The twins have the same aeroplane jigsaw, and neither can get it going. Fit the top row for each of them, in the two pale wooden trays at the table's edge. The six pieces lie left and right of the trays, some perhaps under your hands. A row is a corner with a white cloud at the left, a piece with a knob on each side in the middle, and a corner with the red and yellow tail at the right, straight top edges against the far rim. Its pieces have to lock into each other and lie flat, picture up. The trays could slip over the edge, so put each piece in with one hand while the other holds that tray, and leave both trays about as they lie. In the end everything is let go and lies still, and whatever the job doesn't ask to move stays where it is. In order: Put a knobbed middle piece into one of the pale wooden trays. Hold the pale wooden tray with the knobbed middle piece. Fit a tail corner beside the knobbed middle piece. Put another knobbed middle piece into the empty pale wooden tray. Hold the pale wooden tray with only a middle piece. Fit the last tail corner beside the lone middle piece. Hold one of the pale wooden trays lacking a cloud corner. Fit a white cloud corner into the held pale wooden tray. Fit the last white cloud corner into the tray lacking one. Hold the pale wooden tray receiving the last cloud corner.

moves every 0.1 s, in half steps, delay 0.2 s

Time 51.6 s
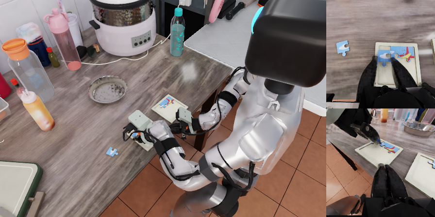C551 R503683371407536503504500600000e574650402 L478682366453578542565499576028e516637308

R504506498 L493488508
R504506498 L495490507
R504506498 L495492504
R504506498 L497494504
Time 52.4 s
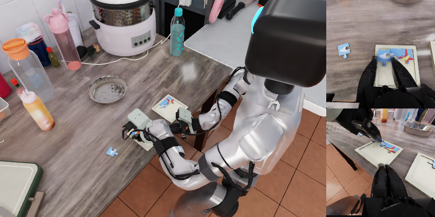C551 R503683371407536503504500600000e574650402 L477681367452577543566499575028e516636308

R504506498
R504506498
R504506498 L497506504
R504506498 L496514506
R504506498 L495512504
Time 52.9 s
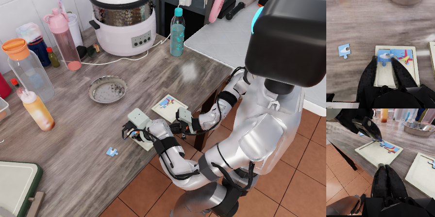C551 R503683371407536503504500600000e574650402 L477681367452576543566499575028e516636308

R504506498 L500508504
R504506498 L502502504
R504506498 L502502504
R504506498 L503502505
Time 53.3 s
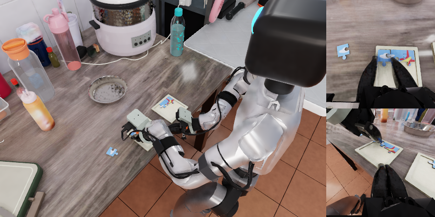C551 R503683371407536503504500600000e574650402 L476682367452576543565499576028e516637309

R504506498 L503502505
R504506498
R504506498
R504506498
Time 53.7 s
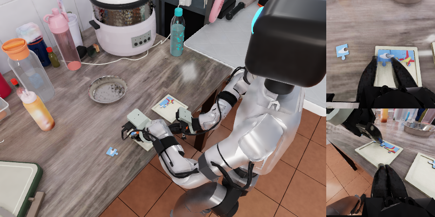C551 R503683371407536503504500600000e574650402 L476682367452576543565499576028e516637310

R504506498
R504506498
R504506498
R504506498
R504506498 L500502500
R504506498 L501504502
R504506498 L501504502
R504506498
R504506498 L498502501
R504506498 L496502502
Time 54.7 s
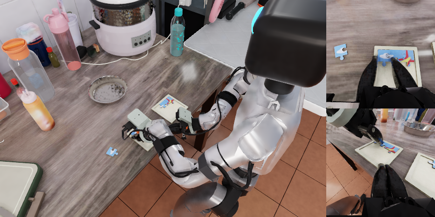C551 R503683371407536503504500600000e574650402 L477683368452576543566499576028e516637310

R504506498
R504506498
R504506498
R504506498
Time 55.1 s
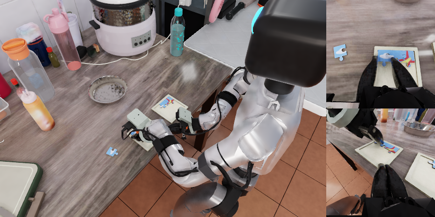C551 R503683371407536503504500600000e574650402 L476683368452577543566499575028e516637310

R504506498 L500500500500502500514
R504506498 L500498500500502500512
R504506498 L499500498500500500507
R504506498
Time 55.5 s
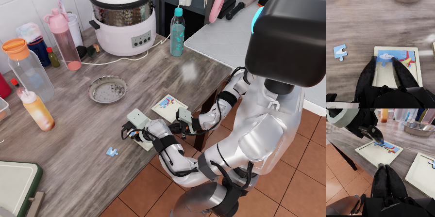C551 R503683371407536503504500600000e574650402 L476683368452576543566499575035e516637310

R504506498
R504506498
R504506498 L501490497
R504506498 L502482499
R504506498 L493480490501496502505
R504506498 L482484482504492503505
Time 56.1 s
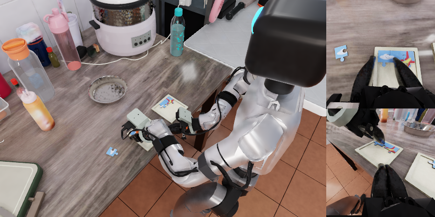C551 R503683371407536503504500600000e574650402 L476682368452576543566499575039e516636310

R504506498 L458488458506478508500
R504506498 L440492440510468511500
R504506500 L425492427511464514500
R504506498 L419494424511462517500
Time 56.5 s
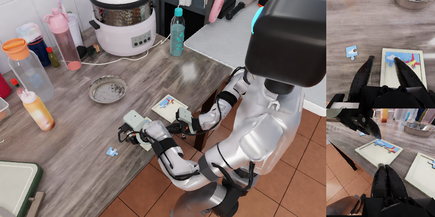C551 R503683371407536503504500600000e574650402 L472680363446574540560500580043e516636307

R504506498 L435498440509470514500
R504506498 L452502456507478510500
R504506498 L473502476503488507500
R504506500 L487500486502494504500
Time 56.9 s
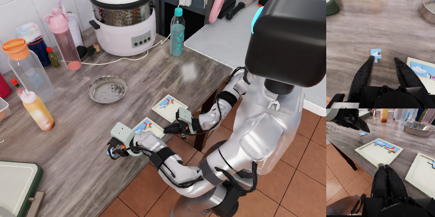C551 R503683371407536503504500600000e574650402 L460680352434567532543499590043e517636304

R504506498 L496500495
R504506498
R504506498
R504506498
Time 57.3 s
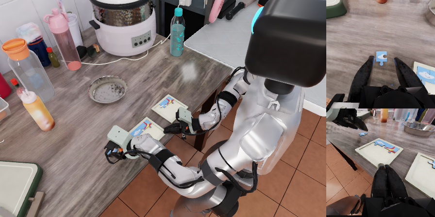C551 R503683371407536503504500600000e574650402 L458680350431565531540499592043e517637304

R504506500
R504506498
R504506498
R504506498
R504506498
R504506498
R504506500
R502492499 L496510497
R499480498 L493518495
R501470497 L493524495
R497462499 L496526497
R501450511496502506500 L500520500
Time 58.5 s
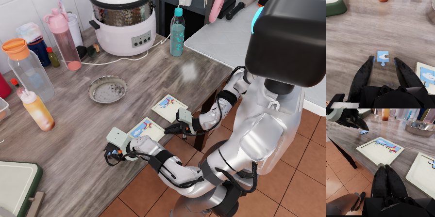C551 R504683370408539502502499600000e574649403 L457682349431566531539498592043e518637304

R502444521495502509500 L502516499
R515446544496502511500 L502508499
R524448555494502512500 L504508498
R535456568494504510500 L504508500497500499478
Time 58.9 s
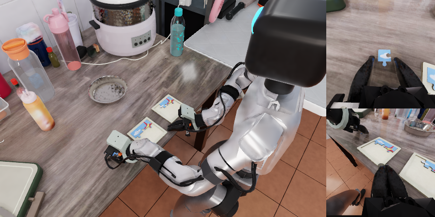C551 R507680373409542502501498600000e576646407 L456685349430565531539498592043e518638305

R536456565493504512500 L504508500496500497478
R538466573494504512500 L506508499496500497487
R535470572494502514500 L506508499498502496493
R531478574495502513500 L505496502498502496493
